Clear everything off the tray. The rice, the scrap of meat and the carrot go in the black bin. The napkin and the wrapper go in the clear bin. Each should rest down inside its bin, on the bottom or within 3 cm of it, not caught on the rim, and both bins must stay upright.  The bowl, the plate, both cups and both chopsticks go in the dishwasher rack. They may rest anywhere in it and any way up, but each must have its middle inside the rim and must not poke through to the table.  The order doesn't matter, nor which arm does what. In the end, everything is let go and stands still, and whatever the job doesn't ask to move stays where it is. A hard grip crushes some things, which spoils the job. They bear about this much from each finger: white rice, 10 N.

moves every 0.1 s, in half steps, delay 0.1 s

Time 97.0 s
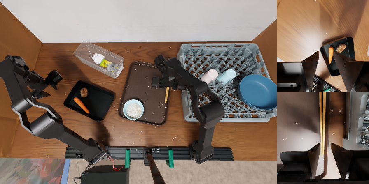C569 R538687329521598498596479482029 L379663314500600501568499573039

R498510501
R498510501
R498508501
R499510503501500502500
R498510501
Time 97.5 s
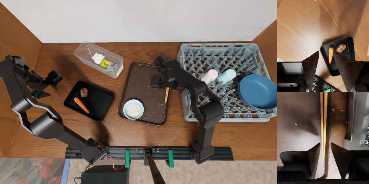C569 R537689329521598499596479482029 L379663314500600501568499573039

R499510498
R499510498499498503500
R497508499
R498504501
hold
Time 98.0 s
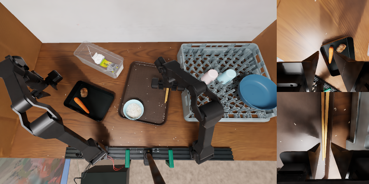C569 R537691329519598499597481483029 L379663314500600501568499573039

hold
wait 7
R502502499
R501508497
R499512498
R500510500
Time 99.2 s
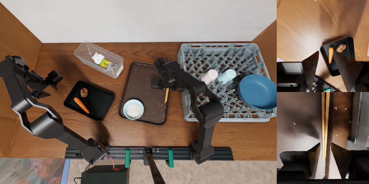C569 R537692329519598499597481483029 L379663314500600501568499573039

R500510500
R500510500
R501510502
R500510500
R498506501
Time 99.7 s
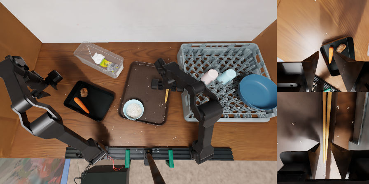C569 R537694329519598499597481483029 L379663314500600501568499573039

R500500500
hold
hold
hold
hold
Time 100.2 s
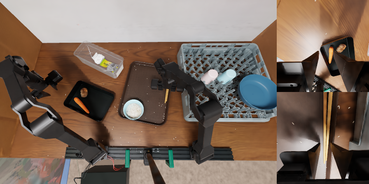C569 R537694329519598499597481483029 L379663314500600501568499573039

R498498501
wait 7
R496502502
R492504502
R492502502
R494502501
R500508500
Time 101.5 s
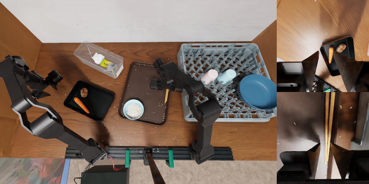C569 R536695329519598499597481483029 L379663314500600501568499573039

R500508500
R498508501
R501508502
R500508500
R500506500
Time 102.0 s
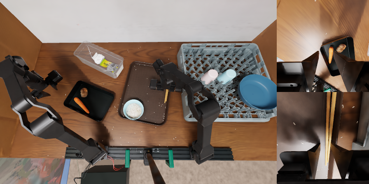C569 R535696329519598499597481483029 L379663314500600501568499573039

R500500500
R500500500
R499500498
hold
hold
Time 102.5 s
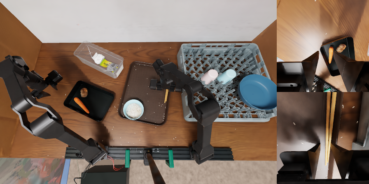C569 R535696329519598499597481483029 L379663314501600501568499573039

hold
hold
R500500500500500500480
R500500500500500500480
R500500500500500500492
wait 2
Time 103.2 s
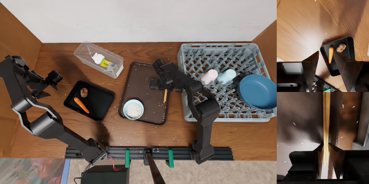C569 R535696329519598499597481483010 L379663314501600501568499573039

hold
R494454501
R488408499
R490394498503492505500
R496406500503486510500
R502414499502484513500
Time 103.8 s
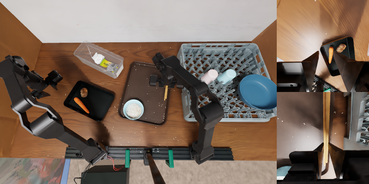C569 R534681330517599500597483486010 L379663314501600501568499573039

R499412498500484513500
R501448497500490509500
R500482500
hold
hold
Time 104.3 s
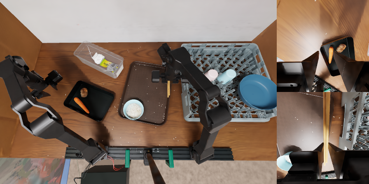C569 R534667329509600501599491494010 L379663314501600501568499573039

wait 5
R509500500
R534500501
R568500501499498503500
R597502496497494504500
R617504488498492505500
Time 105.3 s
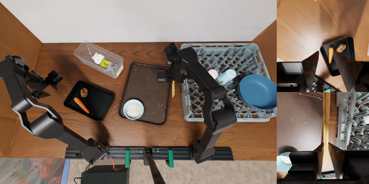C569 R543667329509600501600491495010 L379663314501600501568499573039

R624506475500492504500
R624506466500492504500
R617508456500492504500
R601510451502492504500
R583510451502492504500
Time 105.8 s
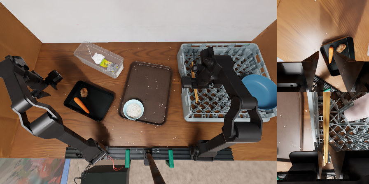C569 R573669321504600500600496502010 L379663314500600501568499573039

R561510460502494504500
R536506475
R512502489
hold
hold
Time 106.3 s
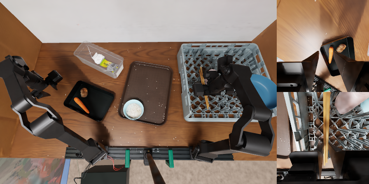C569 R583670314502600501600498505010 L379663314500600501568499573039

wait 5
R500510500
R500522500
R501532502
R500532500
R500532500
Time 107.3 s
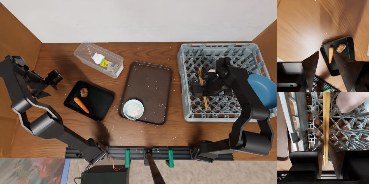C569 R583674314502600502600498505010 L379663314500600501568499573039

R500526500
R500526500
R501528502
R500532500
R500530500
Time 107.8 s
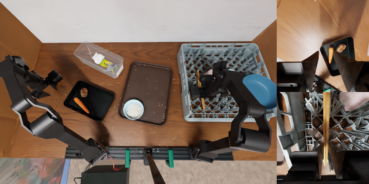C569 R583681314502600502600498505010 L379663314500600501568499573039

R502530499
R499528498
R498518496498500501513
R499510494497500499513
R499506494497500499508
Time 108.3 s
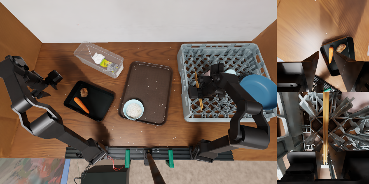C569 R583686315502600504600498505019 L379663314500600501568499573039

R501506493
R502504495
R502504495
R502472495
R501440493
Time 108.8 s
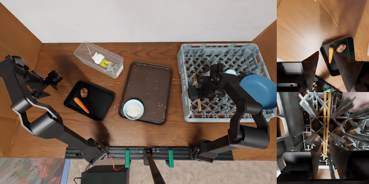C569 R583685315502600504600498505023 L379663314500600501568499573039

R499422494
R501420497
R483428497511492508516
R464434496521484514516
R453438495525478519508
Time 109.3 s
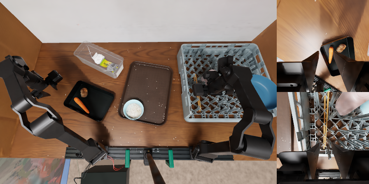C569 R581667314499600507600501507037 L379663314500600501568499573039

R453438492525478519500
R473464496514486511500
R490488498505496504500
hold
hold
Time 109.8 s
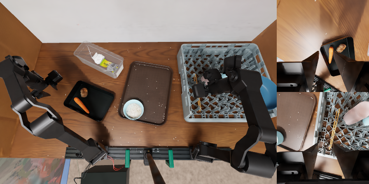C569 R574658313487597519598509520040 L379663314501600501568499573039

hold
R497502504502498499500
R484508513504498498500
R463516519508494498500
R445526524511492499500
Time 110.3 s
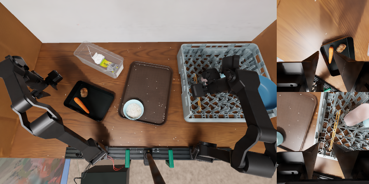C569 R572659314488597521597508521040 L379663314501600501568499573039

R425530529513490500500
R407532529517488503500
R393534523521486505500
R381534513522486507500
R372532500521484510500
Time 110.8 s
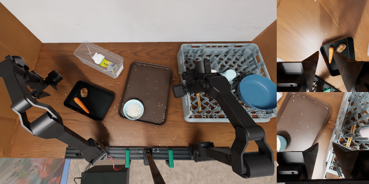C569 R550667321483593533595506532040 L379663314501600501568499573039

R368530487521484514500
R367526473520484517500
R373522462517484520500
R382516453515484521500
R397514447511484521500
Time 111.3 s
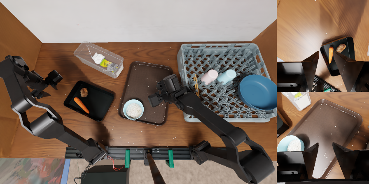C569 R517673315466583545588511546040 L379663314501600501568499573039

R416512444507486519500
R433508449505490515500
R452506459504492512500
R472504476502496508500
R491502491
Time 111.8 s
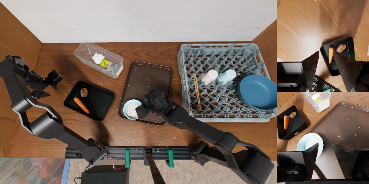C569 R500675304452574546581519555040 L379663314501600501568499573039

R498500496
hold
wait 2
R494512501500498500490
R488522504500498500490
R487526505
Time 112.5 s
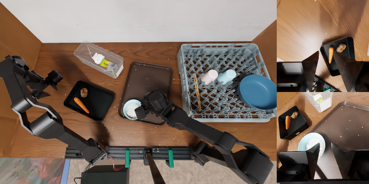C569 R498676303450573546581520556029 L379663314501600501568499573039

R486526503500498500500
R485528501
R487522502
R490524503
R493526504
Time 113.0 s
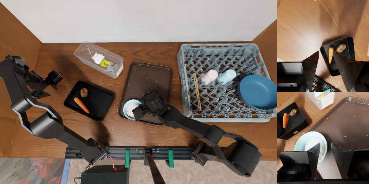C569 R495682304449573545580520557030 L379663314501600501568499573039

R494528505
R492526506
R493524504
R496514502
R498504501500498500470
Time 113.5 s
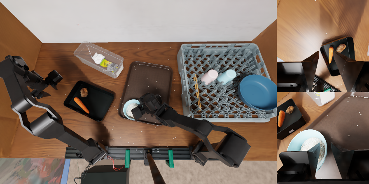C569 R494688305449573545580520557030 L379663314501600501568499573039

R501500502500500500470
R500502500500500500485
hold
hold
hold
